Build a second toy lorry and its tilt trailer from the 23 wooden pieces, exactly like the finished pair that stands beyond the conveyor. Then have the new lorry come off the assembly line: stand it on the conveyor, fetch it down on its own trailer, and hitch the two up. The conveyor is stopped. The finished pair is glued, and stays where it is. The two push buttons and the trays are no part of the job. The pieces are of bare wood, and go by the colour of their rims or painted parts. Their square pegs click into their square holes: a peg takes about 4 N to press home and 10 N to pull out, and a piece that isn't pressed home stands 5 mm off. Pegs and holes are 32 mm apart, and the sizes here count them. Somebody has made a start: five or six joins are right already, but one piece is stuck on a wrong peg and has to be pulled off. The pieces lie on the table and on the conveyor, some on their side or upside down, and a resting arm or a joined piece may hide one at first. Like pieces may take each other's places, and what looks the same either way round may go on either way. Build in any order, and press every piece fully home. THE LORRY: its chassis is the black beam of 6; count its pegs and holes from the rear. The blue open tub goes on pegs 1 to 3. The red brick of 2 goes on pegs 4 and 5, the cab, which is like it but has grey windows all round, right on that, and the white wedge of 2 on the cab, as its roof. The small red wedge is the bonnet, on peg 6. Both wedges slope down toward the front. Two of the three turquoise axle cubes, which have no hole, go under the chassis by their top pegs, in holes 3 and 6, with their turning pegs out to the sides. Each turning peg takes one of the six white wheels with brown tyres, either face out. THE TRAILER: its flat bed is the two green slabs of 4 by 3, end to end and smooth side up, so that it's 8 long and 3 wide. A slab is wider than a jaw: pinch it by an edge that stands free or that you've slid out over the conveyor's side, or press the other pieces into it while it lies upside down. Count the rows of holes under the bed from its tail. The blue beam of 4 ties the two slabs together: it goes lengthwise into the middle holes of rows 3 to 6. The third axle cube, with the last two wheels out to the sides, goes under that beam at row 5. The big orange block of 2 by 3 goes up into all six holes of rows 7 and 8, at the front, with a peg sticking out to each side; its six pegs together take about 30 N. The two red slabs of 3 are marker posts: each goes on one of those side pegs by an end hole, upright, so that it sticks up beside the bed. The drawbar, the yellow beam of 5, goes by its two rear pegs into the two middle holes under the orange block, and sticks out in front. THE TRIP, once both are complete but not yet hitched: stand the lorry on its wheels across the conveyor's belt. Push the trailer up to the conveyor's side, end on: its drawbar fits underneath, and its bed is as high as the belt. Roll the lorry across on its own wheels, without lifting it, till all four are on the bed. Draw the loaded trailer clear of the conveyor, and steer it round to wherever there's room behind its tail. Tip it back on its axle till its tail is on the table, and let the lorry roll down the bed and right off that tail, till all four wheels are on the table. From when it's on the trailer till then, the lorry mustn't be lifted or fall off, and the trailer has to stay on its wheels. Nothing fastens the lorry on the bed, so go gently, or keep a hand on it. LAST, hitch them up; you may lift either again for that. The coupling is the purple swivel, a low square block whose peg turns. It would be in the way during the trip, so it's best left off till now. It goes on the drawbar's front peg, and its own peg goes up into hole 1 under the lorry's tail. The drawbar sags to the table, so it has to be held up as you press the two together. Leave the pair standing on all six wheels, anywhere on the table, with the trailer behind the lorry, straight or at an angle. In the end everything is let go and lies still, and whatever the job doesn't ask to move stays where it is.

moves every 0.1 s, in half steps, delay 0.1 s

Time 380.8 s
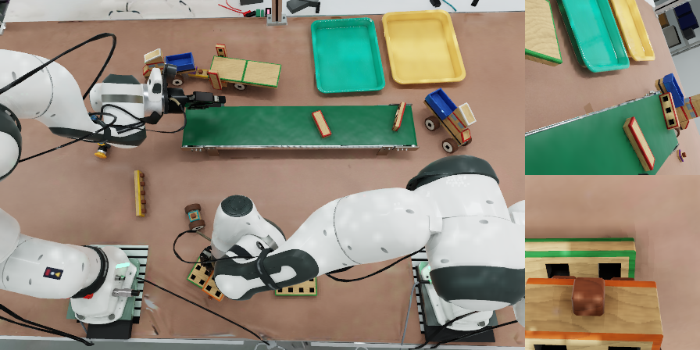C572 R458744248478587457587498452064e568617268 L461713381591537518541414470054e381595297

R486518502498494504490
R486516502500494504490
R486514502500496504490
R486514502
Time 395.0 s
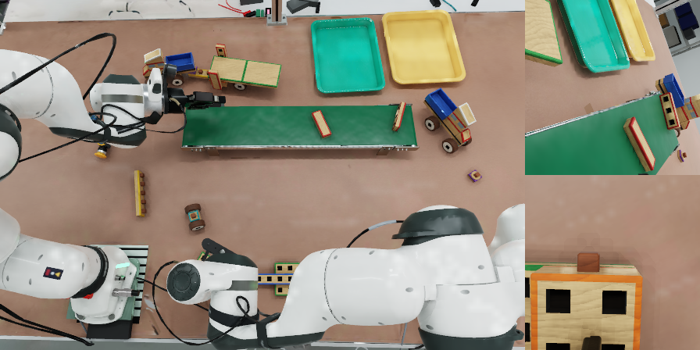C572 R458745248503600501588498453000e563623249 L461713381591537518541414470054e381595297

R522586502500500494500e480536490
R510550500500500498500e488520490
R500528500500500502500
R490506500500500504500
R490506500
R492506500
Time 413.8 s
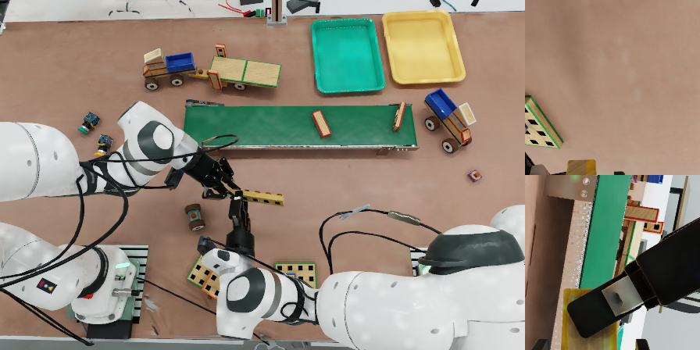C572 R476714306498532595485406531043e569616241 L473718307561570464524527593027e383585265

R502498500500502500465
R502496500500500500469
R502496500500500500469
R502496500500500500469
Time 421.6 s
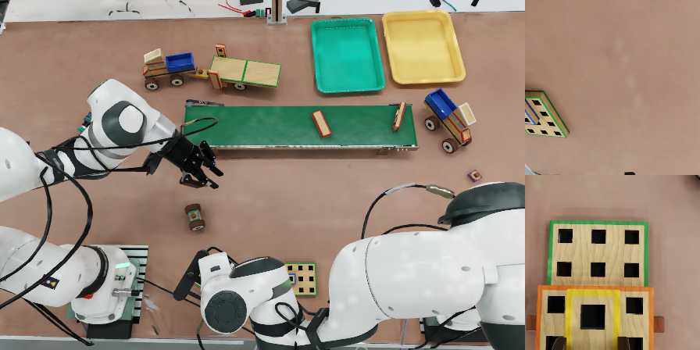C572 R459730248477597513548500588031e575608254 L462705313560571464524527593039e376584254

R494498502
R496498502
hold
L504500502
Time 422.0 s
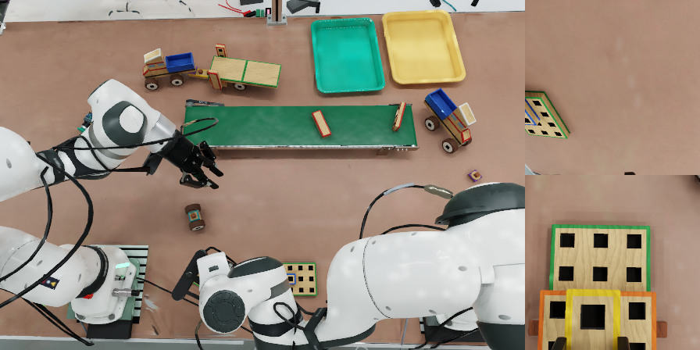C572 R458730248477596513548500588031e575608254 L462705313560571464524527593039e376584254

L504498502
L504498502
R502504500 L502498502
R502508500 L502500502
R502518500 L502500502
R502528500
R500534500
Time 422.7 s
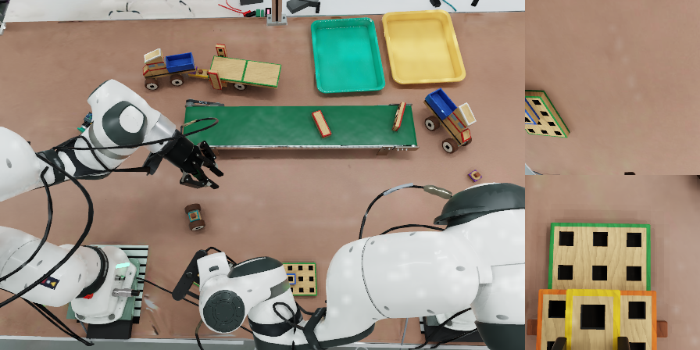C572 R458731248477597513548500588031e574609254 L462705313561571464524527593039e376584254

R496536500
R496532500
R494526502
R494518502
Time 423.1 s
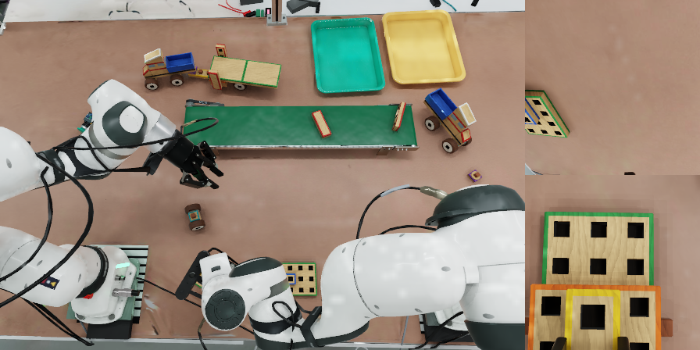C572 R459736247478597512548500588031e572611254 L462705313561571464524527593039e376584254

R494512502
R494506502
R494504502
R494500502
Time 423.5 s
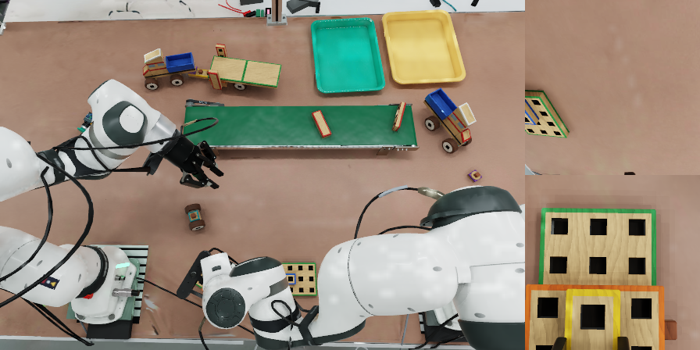C572 R459739247478597512548500588031e571612254 L462705313561571464524527593039e376584254

R494500502
R496500502
R496500502
hold
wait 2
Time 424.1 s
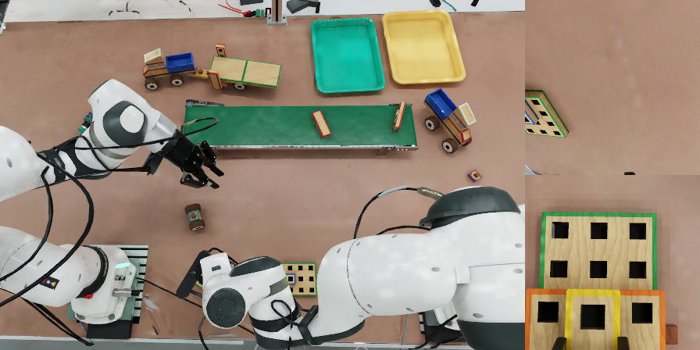C572 R458739248477597512548500588031e571612254 L462705313561571464524527593039e376584255

hold
hold
hold
hold
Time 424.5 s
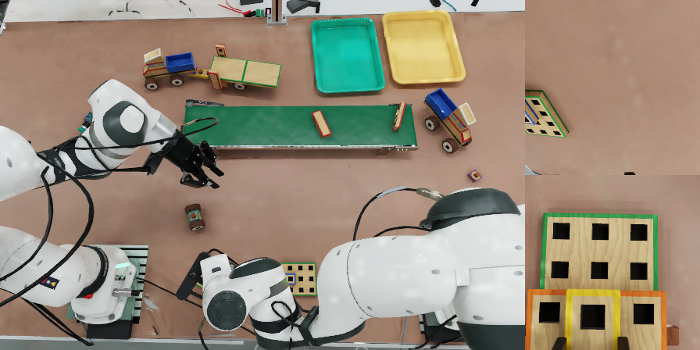C572 R458739248477596513548500588031e571612254 L462705313561571464524527593039e376584255

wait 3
R502504500
R502510500
R502516500
R502518500
R502514500
R502510500
hold
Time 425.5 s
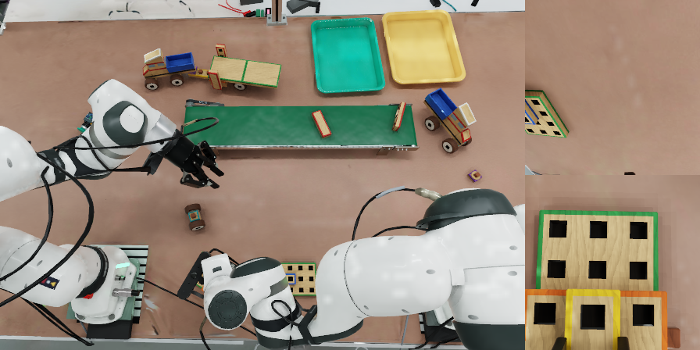C572 R458741248477596513548500588031e570613254 L462705313561571464524527593039e376584255

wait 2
R502504500500500498490
R502506500
R504512500
R508518500498500496490
R510524500
R514532500498500494490
R516538500498500494490
R518544500498500492490
R520546500498500492490
R520548500498500492490
R520544500498500492490
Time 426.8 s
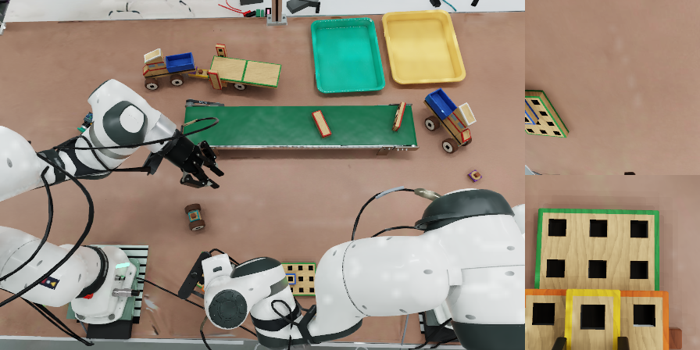C572 R458742248477596513548500588031e570614254 L462705313561571464524527593039e376584255

R518538500498500492490
R514532500498500494490
R512526500
R508518500500500496490
R504510502
R502508502500500498490
R500506502
R500506502
R500506502
R500506502
R500506502
R500506502
R500506502
R500506502
R500506500
R500504502
R500504502
R500506502
R500506502
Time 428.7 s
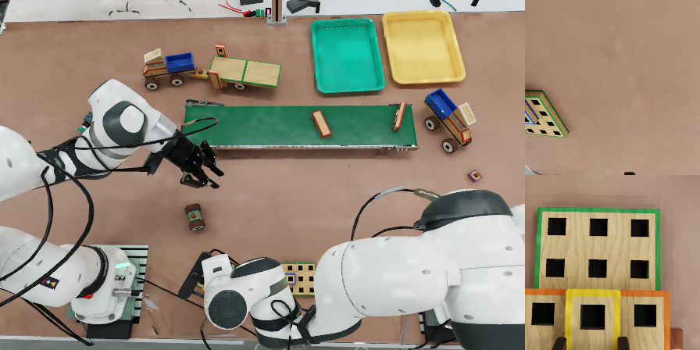C572 R458743248477597513548500588031e569614254 L462705313561571464524527593039e376584255

R500504500
R500502500
R500500500
R502492500
R502482500
R502464500
R502446500
R506426508
R512410516498496502490
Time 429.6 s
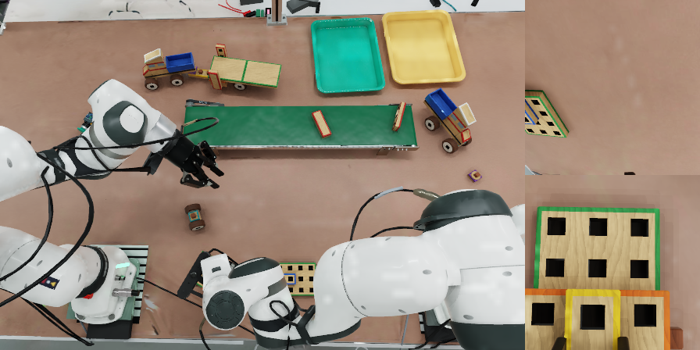C572 R458742248479597514548498588031e570614254 L462705313561571464524527593039e376584255

R528406534498492502490
R543410553496490502490
R561422569496488502490
R577434577494488502490
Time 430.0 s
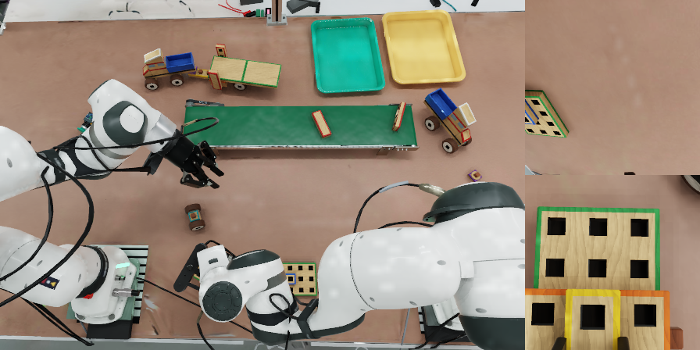C572 R458735255478596515546497589031e572611256 L462705313561571464524527593039e376584255

R581440579494486502490
R583444575494486504490
R581444573494484504490
R579444571494484506490
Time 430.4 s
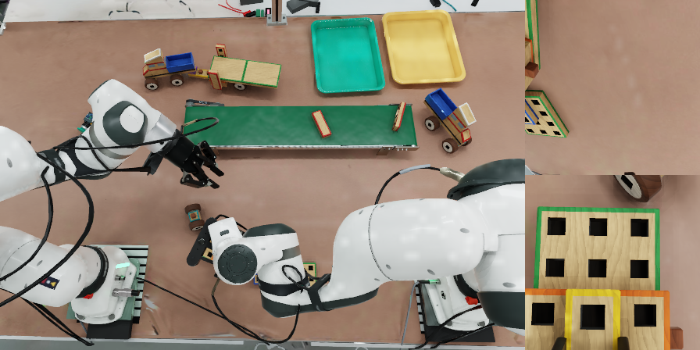C572 R466732270479597514541496591031e578605262 L462705313561571464524527593039e376584255

R577442571494484506490
R575442571494486506490
R575442571496486506490
R573442571496486508490
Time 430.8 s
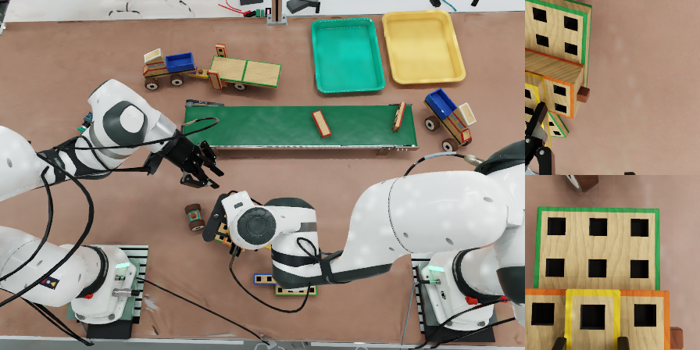C572 R475730284479597511535497594031e584601268 L462705313561571464524527593039e376584255

R573442571496484508490
R573444573498484508490
R573444573498486508490
R571444573500486508490
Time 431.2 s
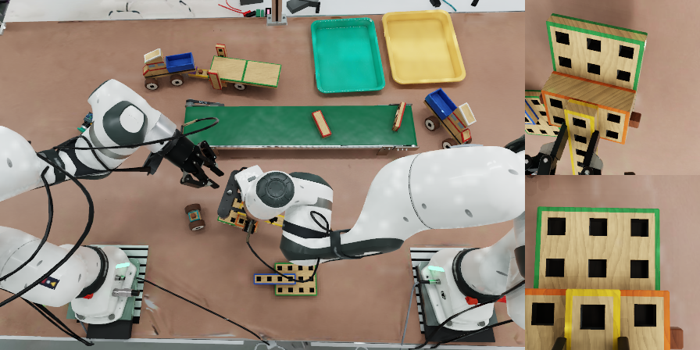C572 R483728298479597508529499596031e590598272 L462705313561571464524527593039e376584255

R571444573500486508490
R569446573500486508490
R569446573500486508490
R569446573500486508490
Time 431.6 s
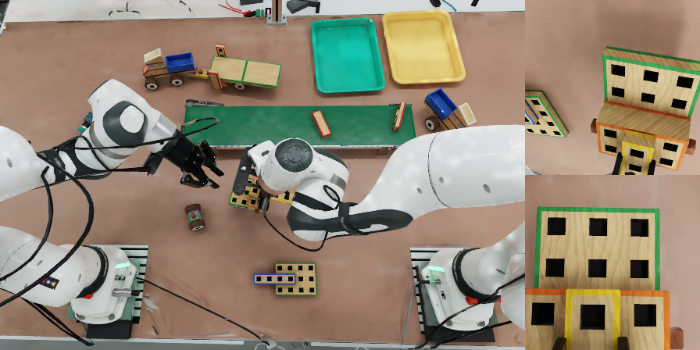C572 R491726313478597506523499597031e596596275 L462705313561571464524527593039e376584255

R569446571500486508490
R569446571500486506490
R569448569500486506490
R569448569500486504490
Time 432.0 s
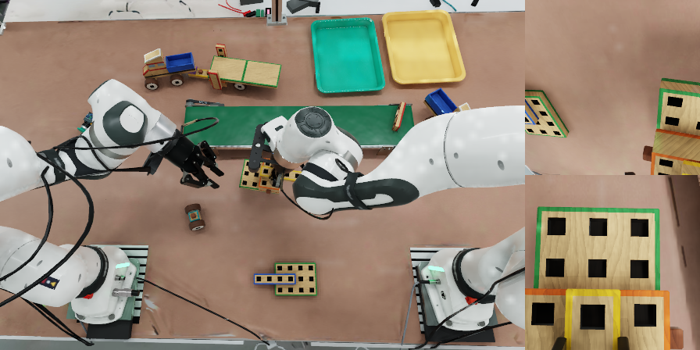C572 R499724327476597504517500599031e600595278 L462705313561571464524527593039e376584255

R567446569500486504490
R563446571500486506490
R559444575500486506490
R557444579502486506490
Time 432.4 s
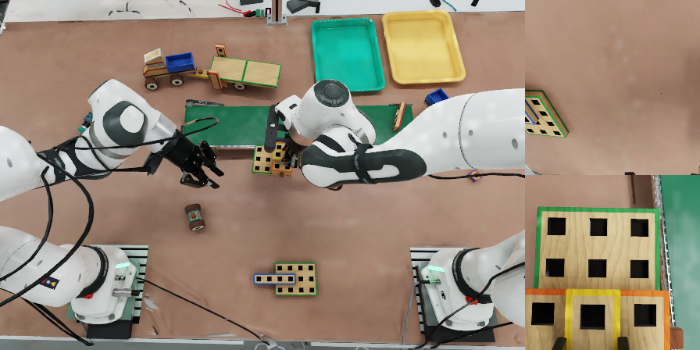C572 R510722342476597502509500600031e604594281 L462705313561571464524527593039e376584255

R555448575502488506490
R549452571500488506490
R539466553500490506490
R527480538500490506490
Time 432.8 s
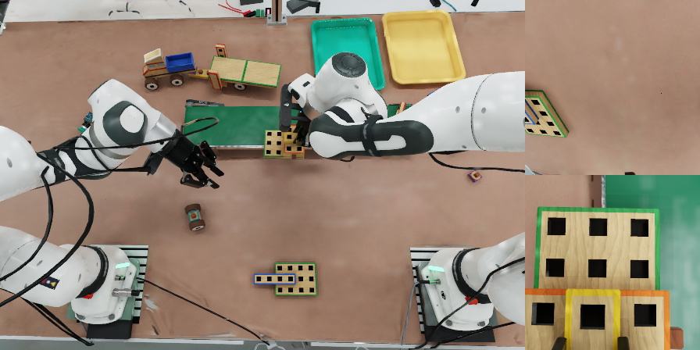C572 R517719354476597501504500600031e606594284 L462705313561571464524527593039e376584255

R512496520500494506490
R500510506500496506490
R492514498500496506490
R490512500500498508490
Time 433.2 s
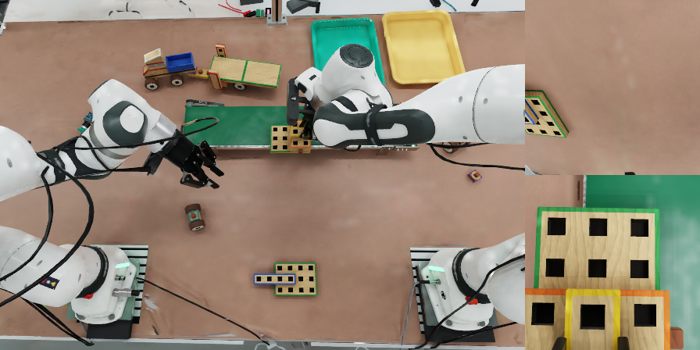C572 R521722357477597500502500600031e606595286 L462705313561571464524527593039e376584255

R488502502502498508490
R488496502502498508490
R490496500502498508490
R490498500502498508490
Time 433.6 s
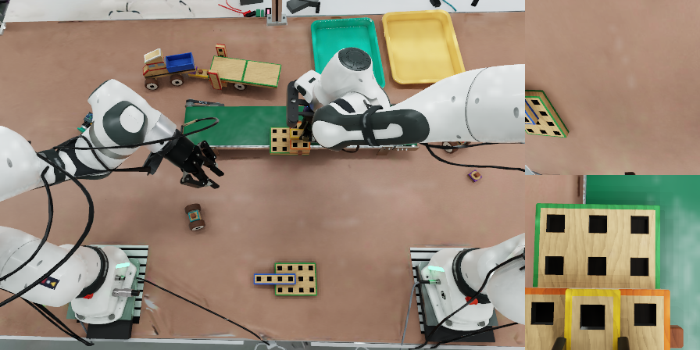C572 R521724357477597500502501600031e605596287 L462705313561571464524527593039e376584255

R490498500502498508490
R490498500502498506490
R490498500502498506490
R490498500502500506490
R490498500502500506490
